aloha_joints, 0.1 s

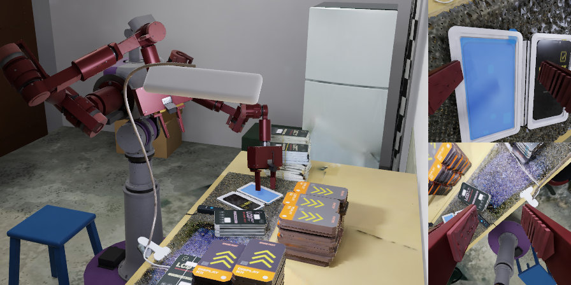R joints 54 32 -13 -112 114 100 98, 348 -396 389, 30 -1 -96, -67 -72 -20, 44. L joints 22 86 -18 -79 -65 81 -42, 542 16 51, 13 -31 -94, -46 -86 23, 80. Camera 949 -1674 865, -32 88 -34, 94 35 0
[0.382, 1.495, -0.318, -1.373, -1.130, 1.409, -0.734, 0.87, 0.942, 0.556, -0.229, -1.950, 1.995, 1.753, 1.705, 0.48]

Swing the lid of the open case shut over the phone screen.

[0.371, 1.511, -0.418, -1.190, -1.259, 1.456, -0.562, 0.86, 0.942, 0.556, -0.229, -1.950, 1.995, 1.753, 1.705, 0.48]
